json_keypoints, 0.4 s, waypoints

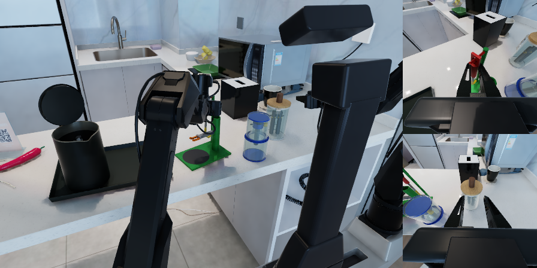R 351 -315 208, 97 0 -26, 0 -100 0, 41. L 494 -17 171, 80 -52 -30, -55 -83 -2, 16. Camera -278 333 533, 80 -34 -49, -39 -92 0
{"right": {"points": [235.4, -314.6, 239.4, 351.4, -284.6, 208.4, 351.3, -345.2, 208.4]}, "left": {"points": [398.1, 45.8, 207.7, 484.0, -31.7, 171.2, 503.8, -1.8, 171.8]}}

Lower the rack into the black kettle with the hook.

{"right": {"points": [235.6, -314.8, 239.2, 351.6, -284.1, 208.4, 351.5, -345.8, 208.5]}, "left": {"points": [398.3, 44.4, 206.4, 480.6, -38.4, 169.4, 507.3, 2.0, 170.3]}}
